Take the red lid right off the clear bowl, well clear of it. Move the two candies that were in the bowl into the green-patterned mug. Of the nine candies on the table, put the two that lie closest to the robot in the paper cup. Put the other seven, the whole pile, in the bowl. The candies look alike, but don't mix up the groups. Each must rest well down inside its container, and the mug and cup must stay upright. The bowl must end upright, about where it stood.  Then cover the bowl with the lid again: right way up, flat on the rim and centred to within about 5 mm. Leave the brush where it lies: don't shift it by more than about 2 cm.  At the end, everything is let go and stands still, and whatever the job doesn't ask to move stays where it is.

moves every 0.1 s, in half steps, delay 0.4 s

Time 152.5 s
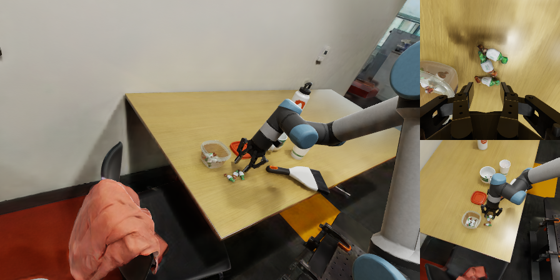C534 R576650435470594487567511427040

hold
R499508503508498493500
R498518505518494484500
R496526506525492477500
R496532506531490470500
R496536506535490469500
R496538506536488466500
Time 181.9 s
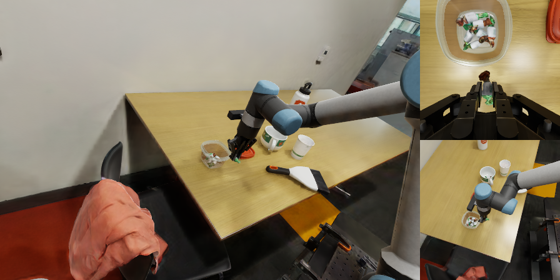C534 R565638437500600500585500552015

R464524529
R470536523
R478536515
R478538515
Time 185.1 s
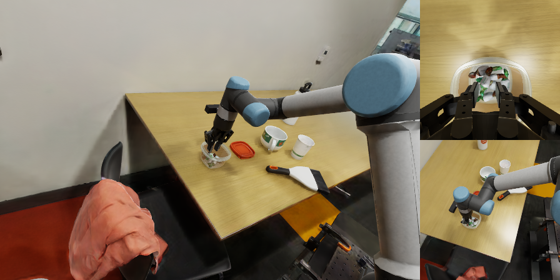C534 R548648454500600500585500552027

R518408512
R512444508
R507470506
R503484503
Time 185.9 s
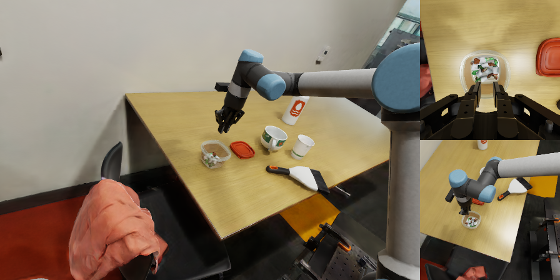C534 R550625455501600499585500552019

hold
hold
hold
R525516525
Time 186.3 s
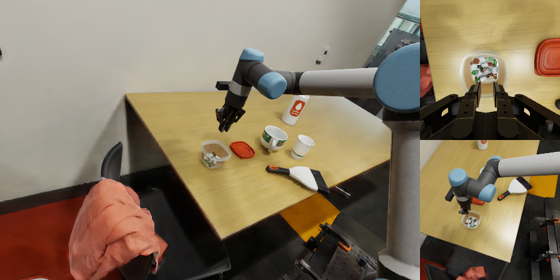C534 R551624455500600499585500552019

R596552587
R692600654
R681596644
R647580610
R698602622
R739618627
R707604605
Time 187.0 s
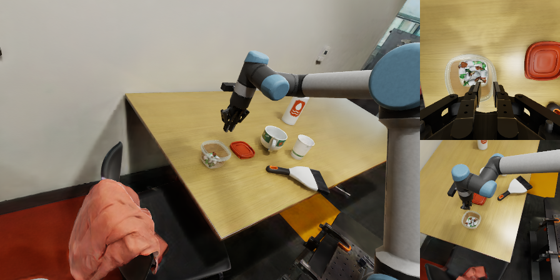C534 R560627464500600500585500552019

R693596587
R630570552
R582548528
R545532510
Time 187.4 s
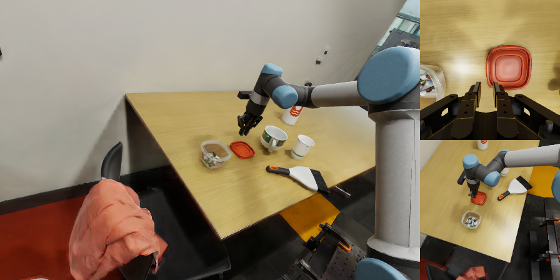C534 R583638480500600501585500552019

R522524502
R511518496
R506516493
R504514494
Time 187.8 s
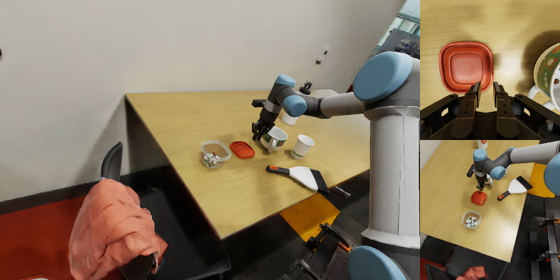C534 R600645489500600501585500552019

R502510495
R499506496
hold
hold
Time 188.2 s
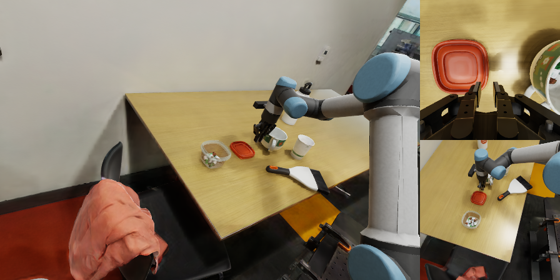C534 R603647489500600500585500552019

R498496501
R498496501
R498496501
R498496501
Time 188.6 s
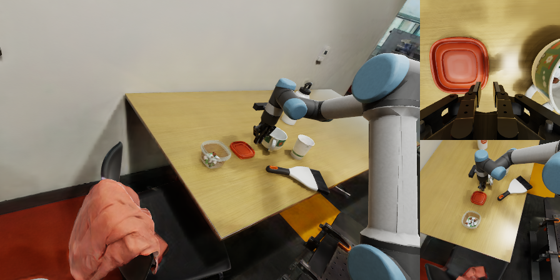C534 R603649489500600499585500552019

R498496501
R498496501
hold
hold
R501496502
R501496502
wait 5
R498510507
R494522511
R491532516
R488542520500498500500
R487546520
R487548520
R486546518
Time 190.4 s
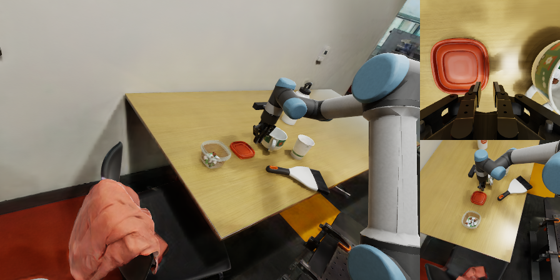C534 R603649489500600500585500552019

R490544513
R492544507
R494540502
R496536500
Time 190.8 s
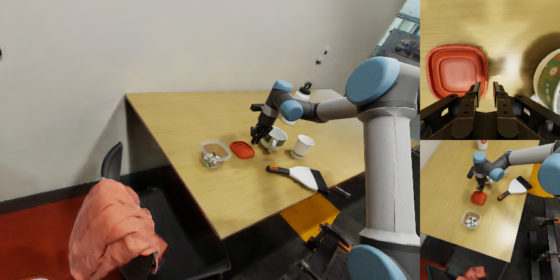C534 R602653492500600500585500553019

R497532499
R497528499
R499522498
R499518498
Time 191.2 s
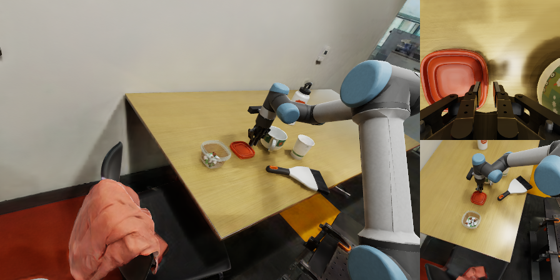C534 R601656493500600500585500553019

R499514498
R499512498
R499512498500498500481
R499510498500498500481
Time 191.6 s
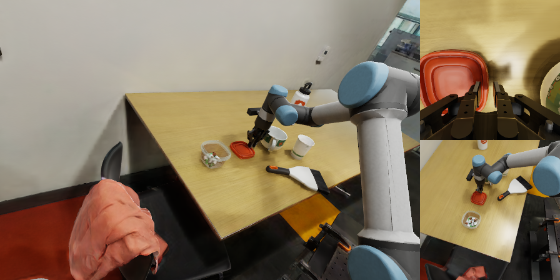C534 R601659493500600500585500553019

R499508498500498500481
R499506498
R499504496500500500493
R499504496498500501493
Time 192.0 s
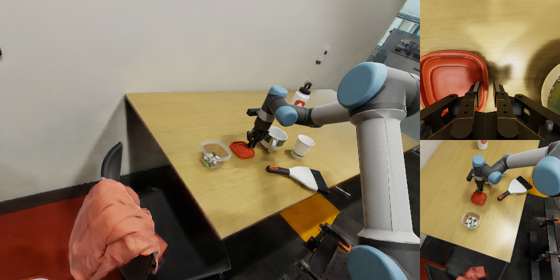C534 R601660493500600500585500553019

R500504496498500501493
R500504496
R500504496
R500504496
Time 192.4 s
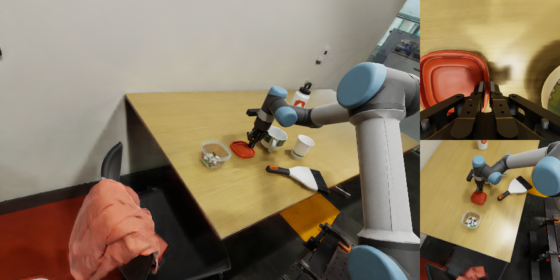C534 R600660494500600501584500554007

R500504496
R500504496
R500504496
R500504496
R500504496
R500496496
R500488496
R497448493497502503493
R496410491496504506493
R477384475497506508493
R460372458497506510493
R461396462498506507493
R470426469498504505493
R481454479
R491472488
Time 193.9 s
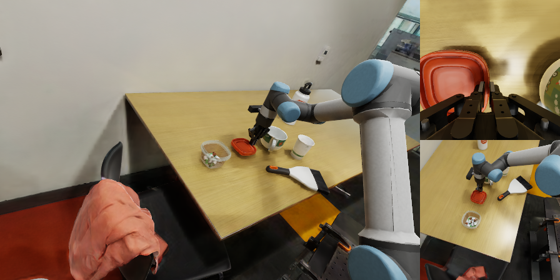C534 R599653492498600499585502553007

R495482493
R499486496
R499490496
R499492498
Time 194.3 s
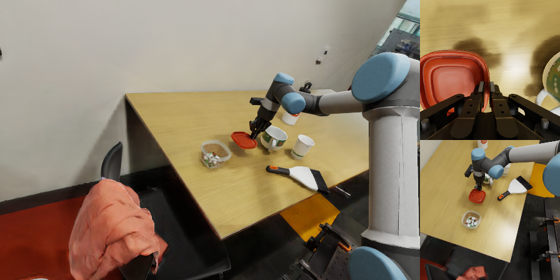C534 R595644489496600498586505551007

hold
hold
hold
hold
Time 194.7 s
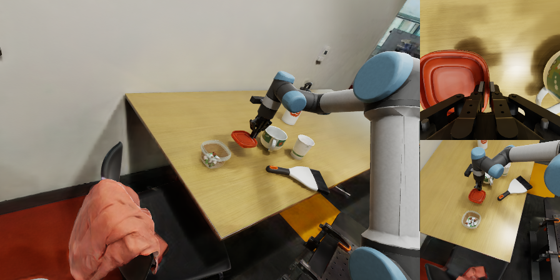C534 R595642488495600498586505551007

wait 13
R454492464
R357476376
R272460282502498499493
R293460298
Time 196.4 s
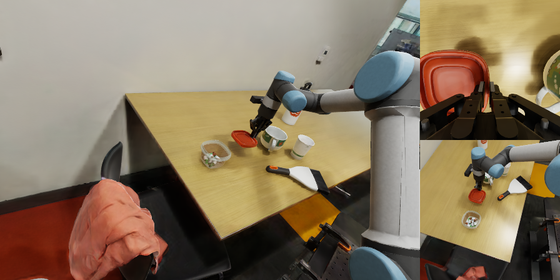C534 R595642488495600498586505551007

R344468340
R376472355
R421480402
R448484433
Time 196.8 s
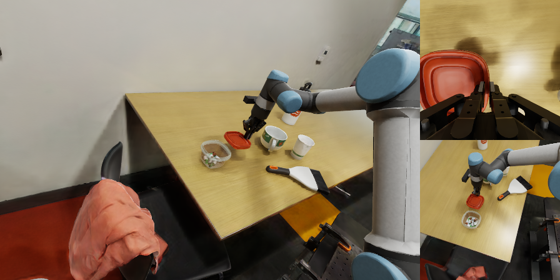C534 R582641477496600498586505551007

R469488460
R485490478
R494492491
R500494500
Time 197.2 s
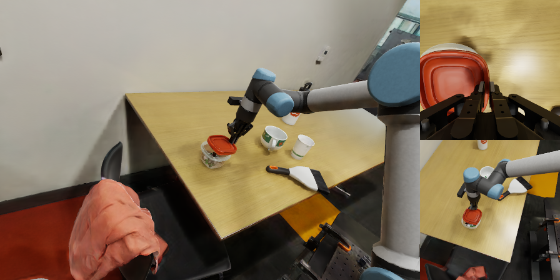C534 R565638459496600498585504552007

R504498505
R506500509
R506502509
R505502507
